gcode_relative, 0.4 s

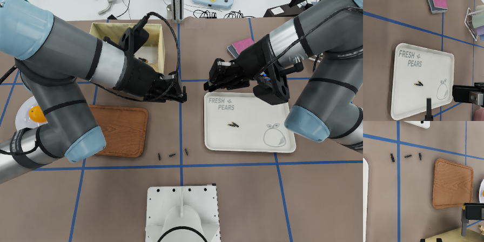R 407 -95 268, 3 61 -79, 1 79 61, 17. L 374 -13 272, -1 -71 -71, -1 -71 71, 10. Camera 189 -7 648, 30 -1 -95, -3 -100 0

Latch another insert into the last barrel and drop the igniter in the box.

T1 G91 G1 X-16.4 Y-93.8 Z-17.6 A-11.7 B1.2 C0.3 S17.4
T2 G91 G1 X0.0 Y0.0 Z0.0 A0.0 B0.0 C0.0 S0.0
